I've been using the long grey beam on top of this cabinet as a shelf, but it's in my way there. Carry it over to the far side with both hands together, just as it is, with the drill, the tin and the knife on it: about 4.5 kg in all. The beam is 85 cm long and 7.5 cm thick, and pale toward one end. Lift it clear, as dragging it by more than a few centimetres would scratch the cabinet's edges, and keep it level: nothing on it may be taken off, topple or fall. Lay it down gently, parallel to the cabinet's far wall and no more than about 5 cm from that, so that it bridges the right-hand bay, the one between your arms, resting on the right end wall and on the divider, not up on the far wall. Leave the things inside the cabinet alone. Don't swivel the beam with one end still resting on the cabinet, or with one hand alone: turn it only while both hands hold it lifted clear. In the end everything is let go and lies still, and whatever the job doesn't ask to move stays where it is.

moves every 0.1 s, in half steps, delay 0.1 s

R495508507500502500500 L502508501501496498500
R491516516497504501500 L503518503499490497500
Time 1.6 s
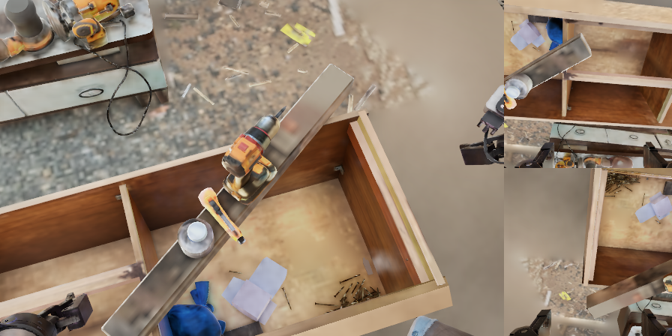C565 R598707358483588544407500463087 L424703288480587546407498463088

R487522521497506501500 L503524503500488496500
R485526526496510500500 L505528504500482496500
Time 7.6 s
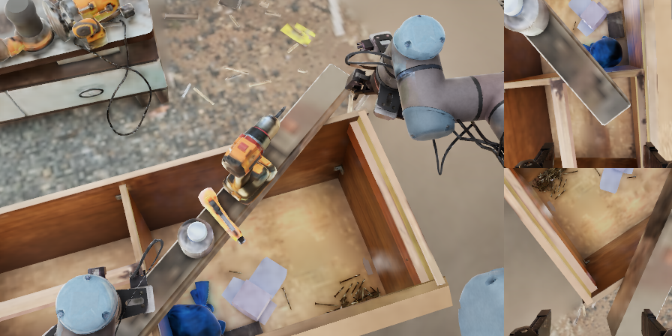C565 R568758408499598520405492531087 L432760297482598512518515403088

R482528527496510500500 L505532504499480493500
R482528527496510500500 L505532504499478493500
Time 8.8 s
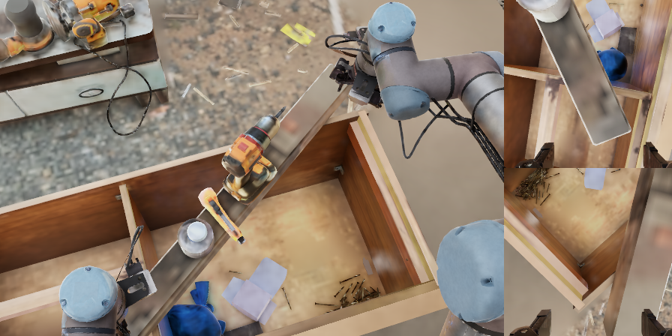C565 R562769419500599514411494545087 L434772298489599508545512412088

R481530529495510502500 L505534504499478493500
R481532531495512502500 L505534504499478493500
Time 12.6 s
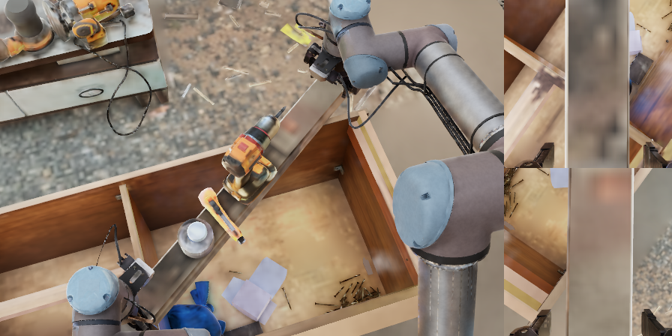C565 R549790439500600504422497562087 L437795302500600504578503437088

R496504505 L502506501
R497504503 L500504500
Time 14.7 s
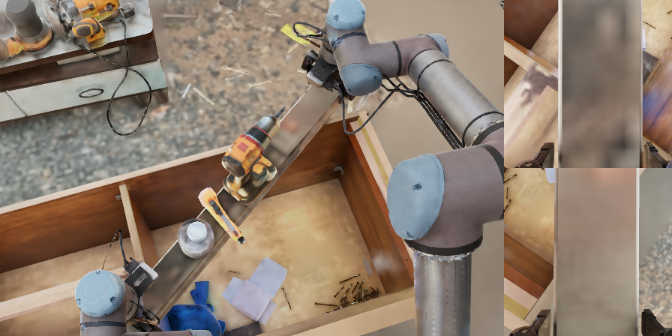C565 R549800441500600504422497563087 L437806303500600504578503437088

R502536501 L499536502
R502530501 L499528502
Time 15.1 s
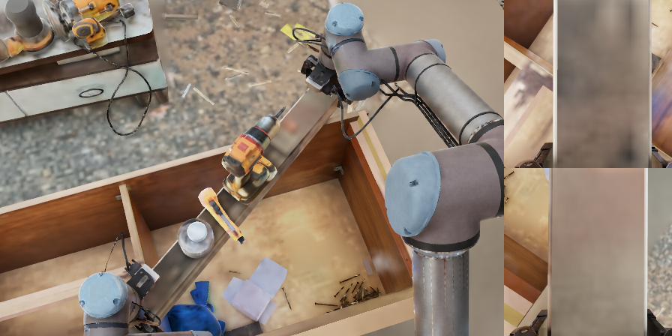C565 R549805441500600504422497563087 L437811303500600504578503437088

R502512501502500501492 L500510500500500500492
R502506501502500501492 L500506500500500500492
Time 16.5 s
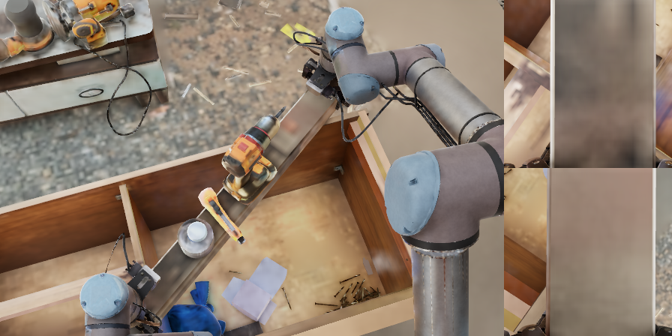C565 R549807441499600505422496563079 L437813303500600504578503437080

hold
R502498501498500499490 L501494498502500501490
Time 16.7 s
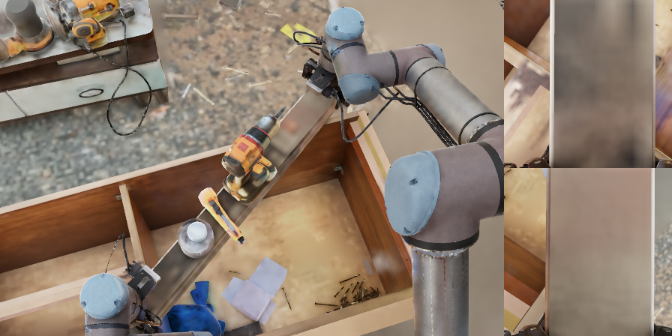C565 R549807441499600505422496563078 L437813303500600504578503437078

R502498501498500499490 L501494498502500501490
R502498501498500499490 L501494498502500501490
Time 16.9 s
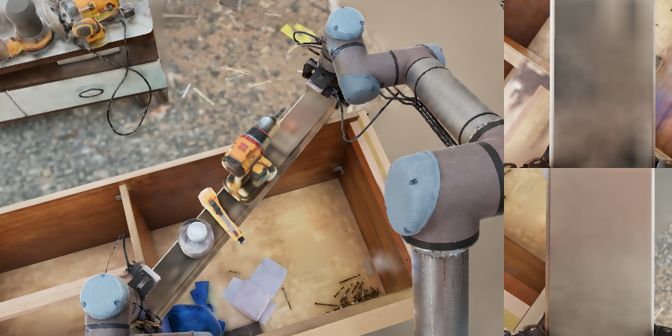C565 R549807441499600504422496563078 L437813303500600504578503437078

L500494500
R500498504 L499494502
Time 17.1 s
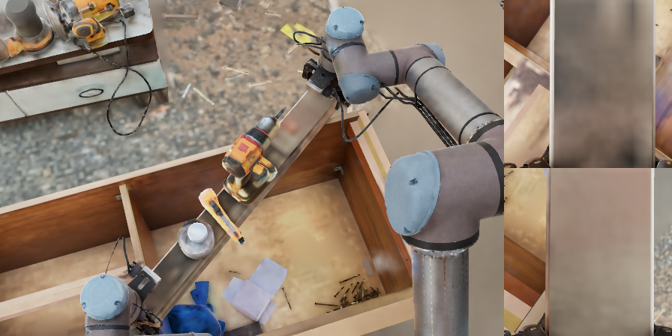C565 R549807441499600504422497563078 L437813302500600504578503437078

R500498504 L498496504
R500498504 L498496504
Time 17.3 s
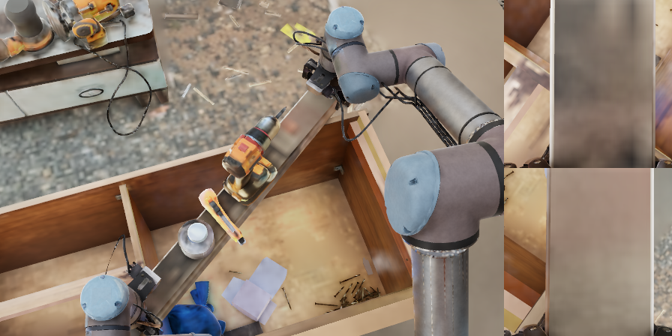C565 R549807441499600503422497563078 L438813302500600504578503437078

R500496504 L498494504
R500492504 L498490504
R500486504 L498484504
R500480504 L498478504
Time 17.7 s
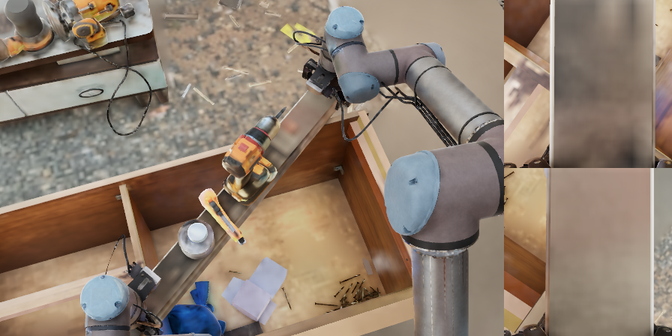C565 R549807441499600503422497563078 L438812302500600504578503437078

R500472504 L498472506
R501466507 L498468506
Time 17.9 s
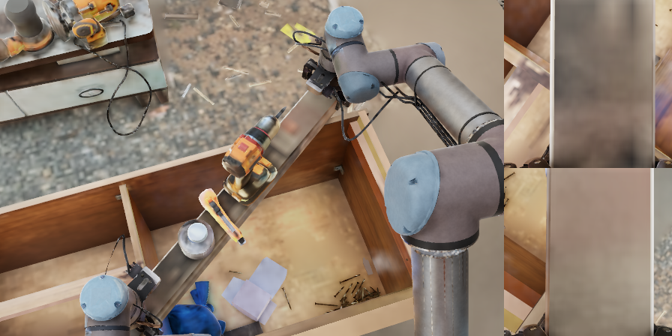C565 R549807441499600503422498563078 L438812302500600504578503437078

R501462507 L498466506
R501460507 L498466506
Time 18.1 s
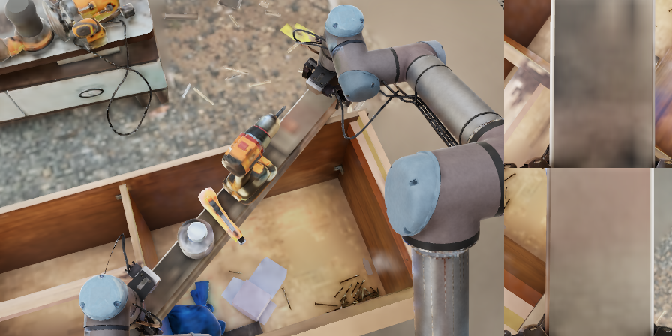C565 R549805441499600503422498563078 L438810302500600504578503437078

R501460507 L498466506
R501460507 L498466506
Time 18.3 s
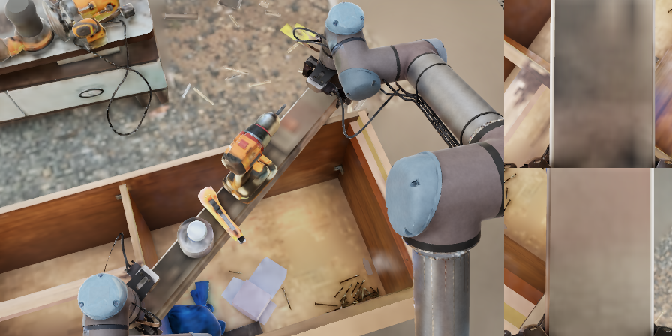C565 R549804441499600503422498563078 L438808302500600504578503437078

R501462507 L498468506
R501466507 L498470506
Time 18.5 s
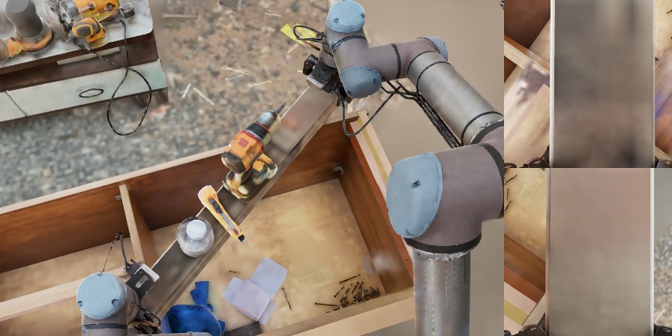C565 R549802441499600503422498563078 L438807302500600504578503437078

R501472507 L498476506
R501478507 L498482506
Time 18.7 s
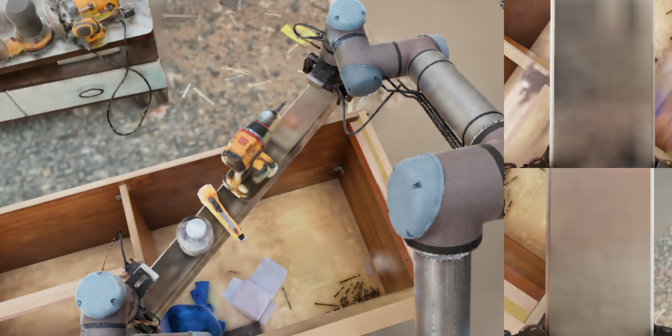C565 R549801441499600503422498563078 L438805302500600504578503437078

R501482507 L498488506
R501486507 L498492506
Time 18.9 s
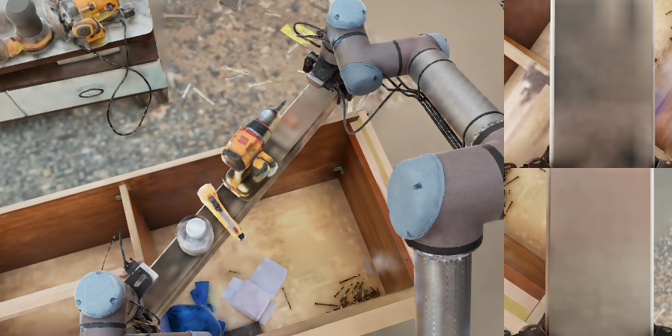C565 R549800441499600503422498563078 L438804302500600504578503437078

R501488507 L498494506
R500488504 L498494506
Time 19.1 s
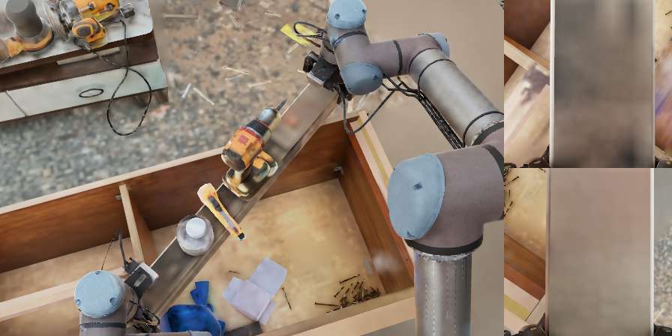C565 R549799441499600503422498563078 L438804302500600504578503437078

R500488504 L498494506
R500488504 L498494506
R500490504 L498494506
R500490504 L498494506
R500492504 L498494506
R500492506 L498494506
R509490504503504499490 L491494516500504500490
R518488503503508499490 L487492527500506500490
R521488502503508499490 L486492529500508500490
R526486500503510499490 L483492534500508500490
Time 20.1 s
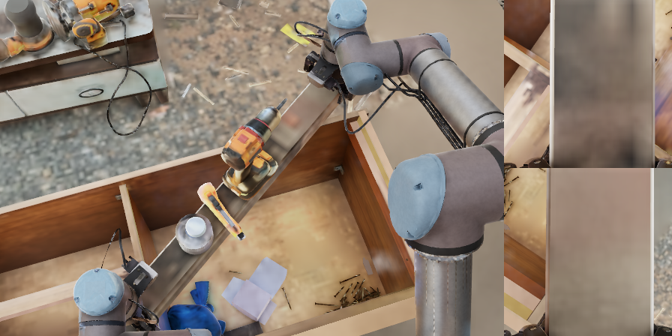C565 R550799441500600503423498564078 L437804303500600504577503437078

R529486499503510499490 L480492537502510501490
R529486497503512499490 L479492541502512501490
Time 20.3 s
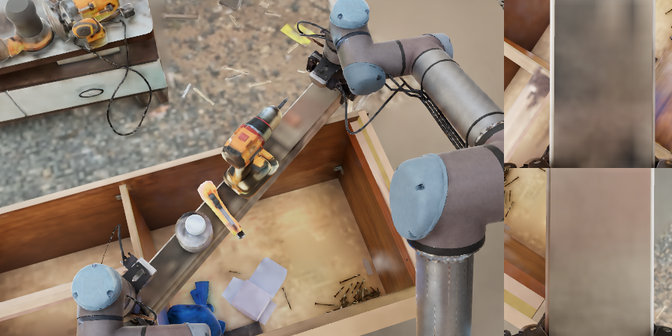C565 R551799440500600503424498565078 L436804305500600504576502435078

R532486496503512499490 L478492543502512501490
R532488496503514499490 L476492546500512500490
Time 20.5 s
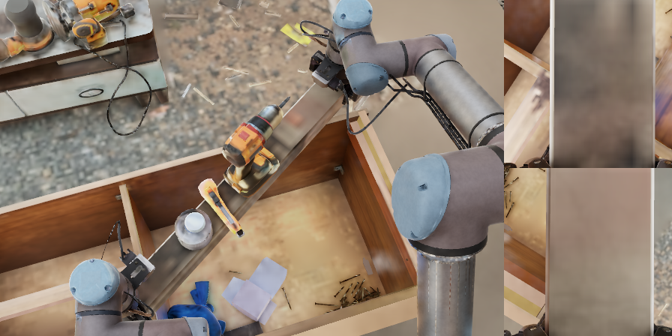C565 R553798440500600503425498566078 L435803307500600504575502434078

R535488495502514501490 L475492548500512500490
R535488495502514501490 L477492549500512500490
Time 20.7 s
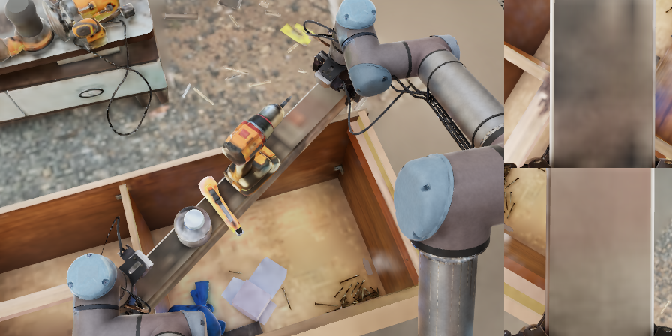C565 R554798440500600503427498568078 L434803309500600504573502432078

R533488494502514501490 L477492549501512498490
R525488497502510501490 L481494540501510498490
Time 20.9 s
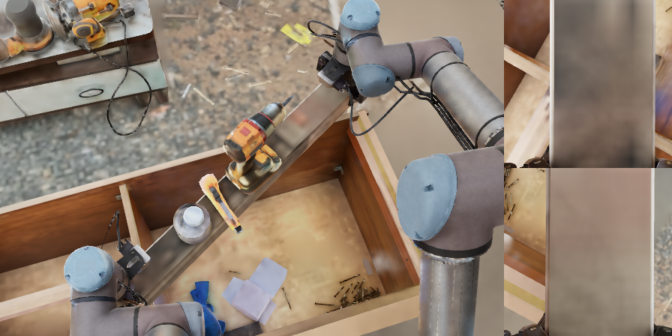C565 R557798439501600503429498570078 L432803312500600503571502430078

R523488497502510501490 L481494540501510498490
R523488497503510499490 L483494541501510498490
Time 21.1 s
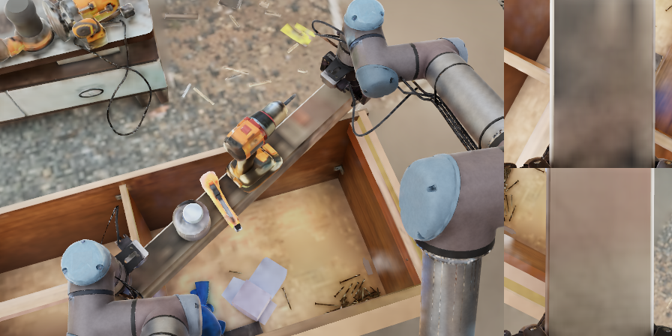C565 R559798438501600502431499572078 L431803314500600503569502428078

R526486496503510499490 L482494542503510499490
R526486496503510499490 L482494542502510501490
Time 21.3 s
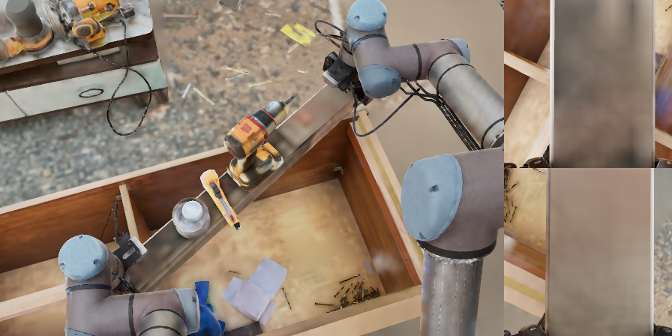C565 R560798438501600502432499573078 L430803316501600503568502427078

R523486497503510499490 L483494541502510501490
R521488496502510501490 L484492539502510501490
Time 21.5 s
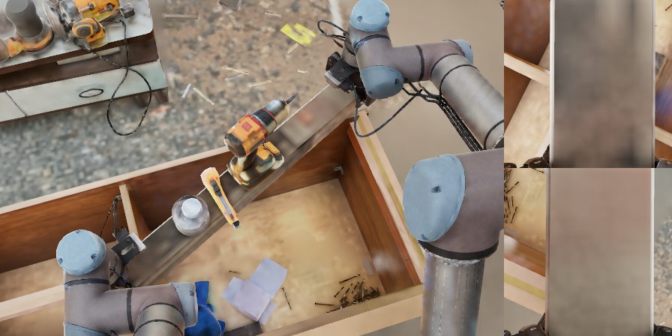C565 R562797437501600502434499575078 L429803319501600503566502425078

R519488497502510501490 L485492535500508500490
R519490497502508501490 L486492533500508500490
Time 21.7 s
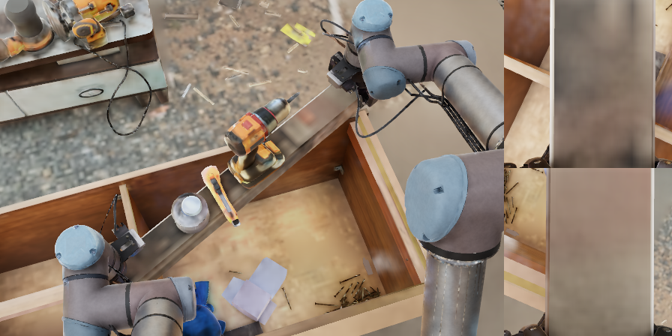C565 R563797437501600503435499576078 L428802321501600503565502424078

R517490496502508501490 L489492532500508500490
R514490497503508499490 L490494528501506498490
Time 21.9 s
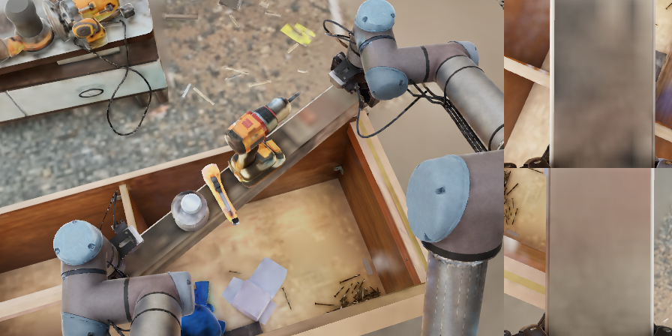C565 R564797436501600502436499577078 L428802322501600503564501423078

R513490499503506499490 L491494527503506499490
R511490500503506499490 L492494525
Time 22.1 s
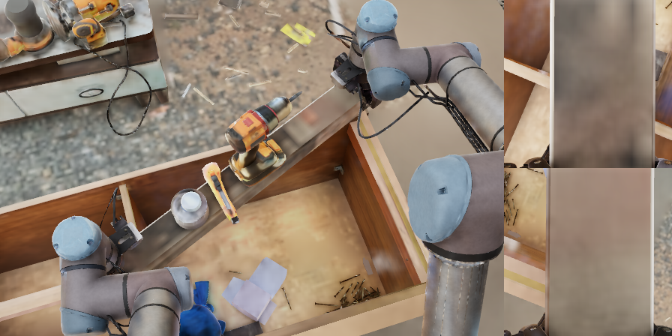C565 R565797436501600502437499578078 L427802324501600503563501422078

R510490502 L493494523503504499490
R508490501 L493494521
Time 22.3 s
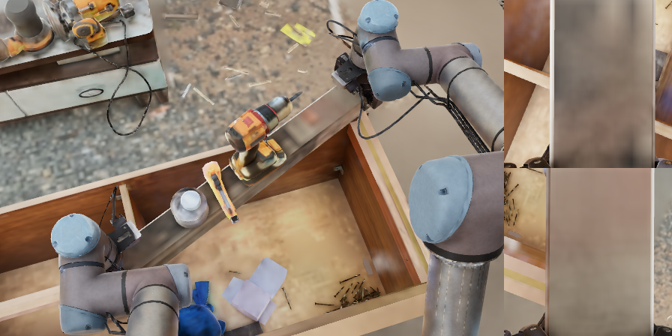C565 R566797435502600502438499579078 L426802325502600503562501421078

R508490501 L492494518
R506490500502504501490 L493494517502504501490
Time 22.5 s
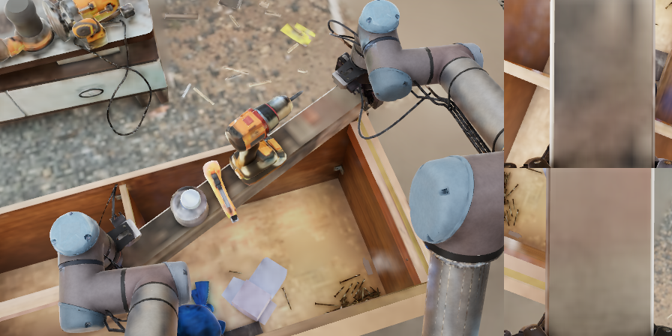C565 R567797435502600502439499579078 L426802326502600503561501421078

R506490500 L494494515
R506490500 L494494515
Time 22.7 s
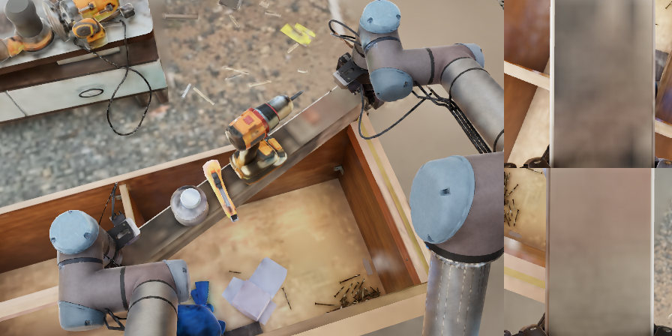C565 R567797435502600502439499580078 L426802327502600503561501421078

R504492502 L494494515
R504492502502504501490 L494494515
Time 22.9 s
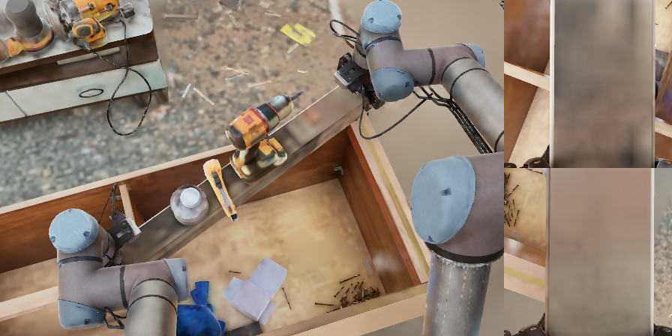C565 R567796435502600502440499580078 L426802327502600503560501420078

R504492502 L494494515500502500490
R504492502 L494494515
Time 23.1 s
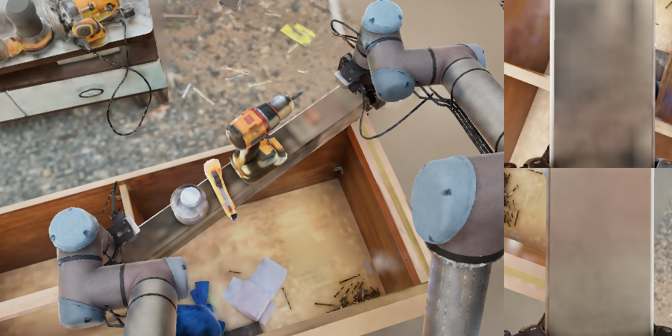C565 R568796435502600502440499580078 L426802328502600503560501420078

R504490502 L495494513
R504490502 L495494513502502501490
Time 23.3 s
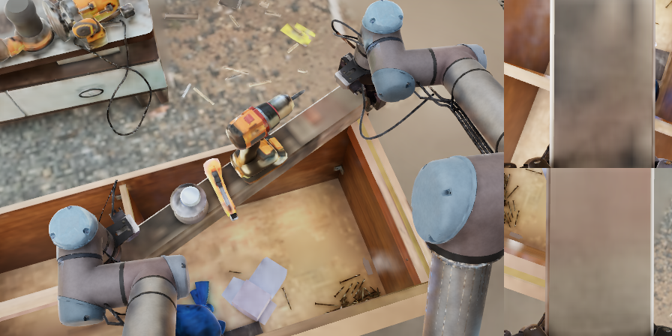C565 R568796434502600502441499580078 L425802328502600503560501420078

R504490502503502499490 L495494513
R504490502 L495494513
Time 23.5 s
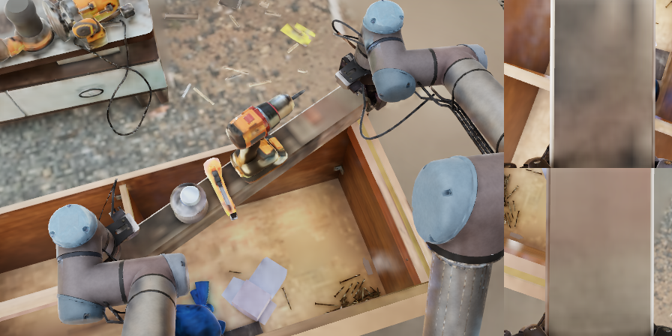C565 R568796434502600502441499581078 L425802329502600502559501419078

R504490502503504499490 L495494513502502501490
R504490502 L495492513
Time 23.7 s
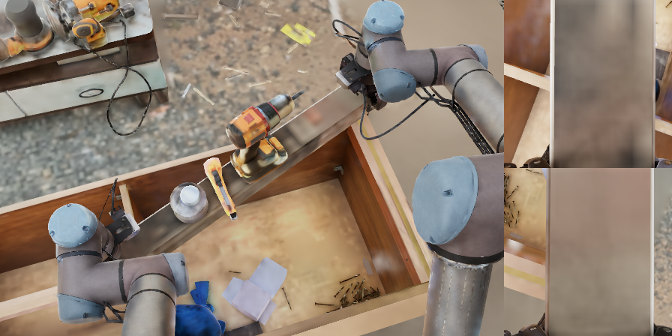C565 R569796434502600502441499581078 L425802329502600502559501419078

R504492502 L495492513
R503492503 L495492511
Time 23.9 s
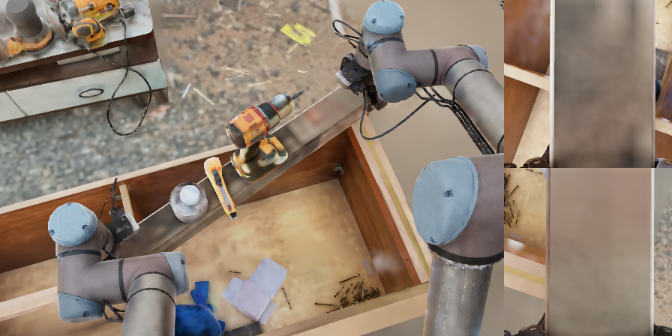C565 R569796434502600502442499581078 L425802330502600502559501419078

R501492503 L496494509
R501494503 L497494507
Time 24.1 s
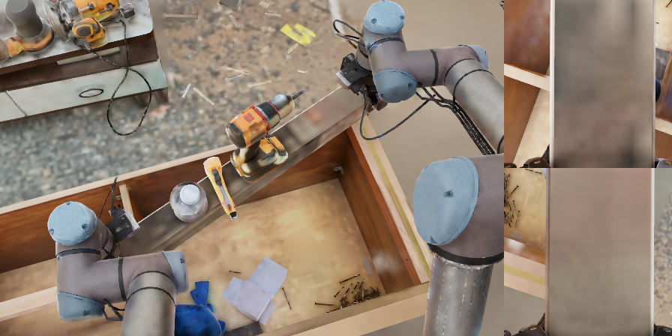C565 R569796434502600502442499581078 L425802330502600502558501419078

R501494503 L498494506
R499496502 L498496506
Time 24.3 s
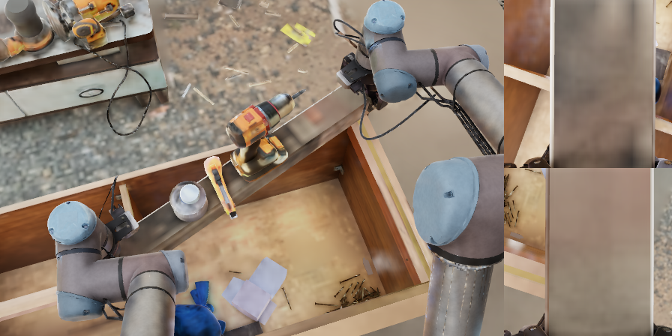C565 R569795434502600503442499582078 L425802330502600503558501419078

L498496504
L498496504
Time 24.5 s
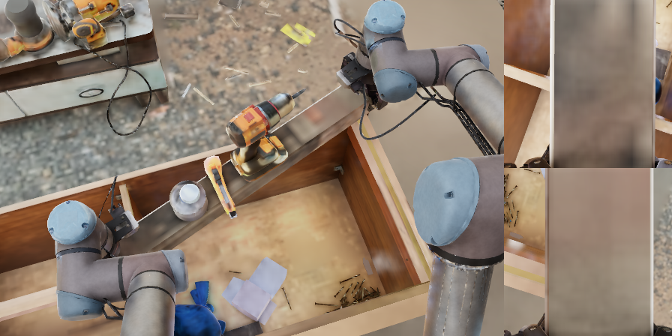C565 R569795434502600503443499582078 L425801331502600503558501419078

hold
hold
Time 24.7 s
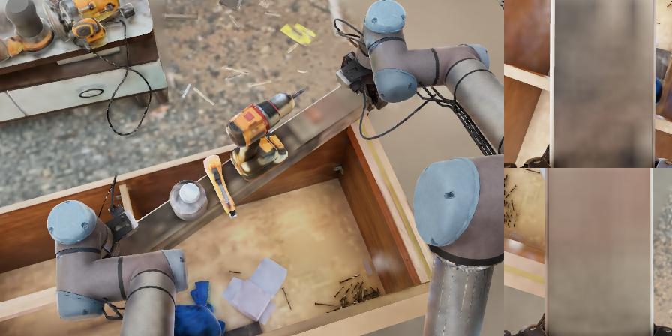C565 R569795434502600503443499582078 L424801331501600503558502419078

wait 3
R506502496499502502490 L498500510501504498490
R514502493498504499490 L493500521499508497490
R515502491498506499490 L492500525499508497490
R520500489498508499490 L491504533498510499490
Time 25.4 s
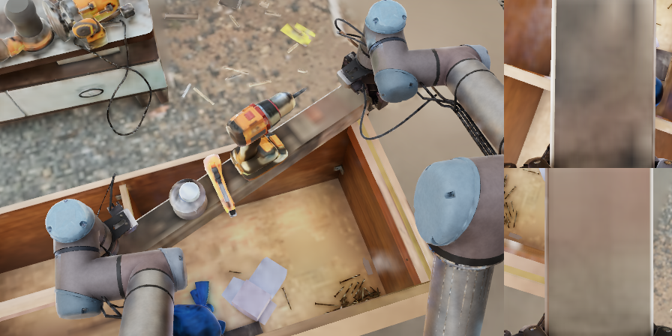C565 R570795434502600503443499582078 L424801332502600503558502419078

R521500487498508499490 L489504537498512499490
R523498486500510500490 L487504540498512499490
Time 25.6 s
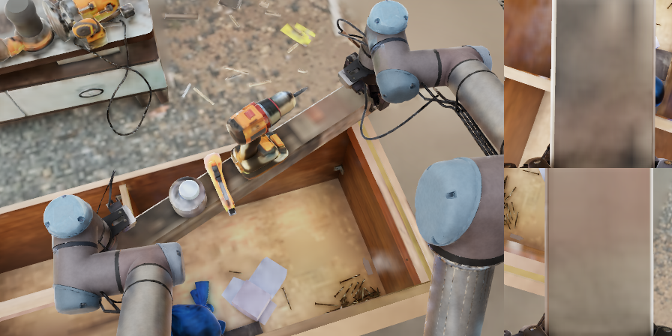C565 R571795434502600503445499583078 L423800334502600503557501418078

R524498484500510500490 L486504544498514499490
R525498482500512500490 L487504547498514499490
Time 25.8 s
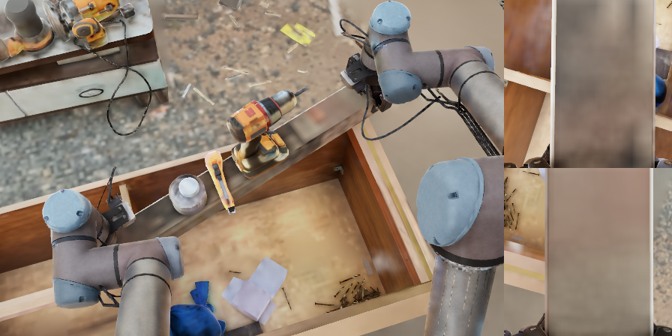C565 R572795433502600502447499585078 L423800336503600503555501416078

R525498482500512500490 L487504547498514499490
R525498482498512499490 L487504547498514499490
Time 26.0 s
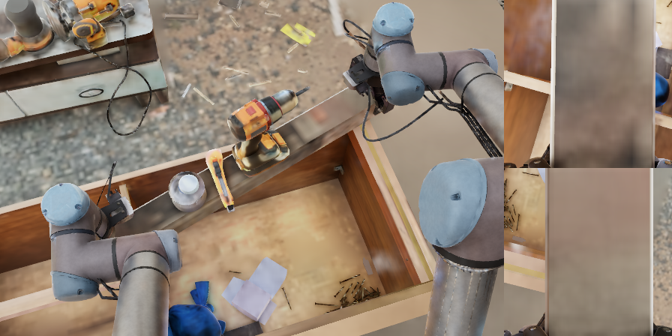C565 R573795432502600502449499586078 L422800339503600503552501415078

R522498483498512499490 L490506546498514499490
R519498486498510499490 L491506537498512499490
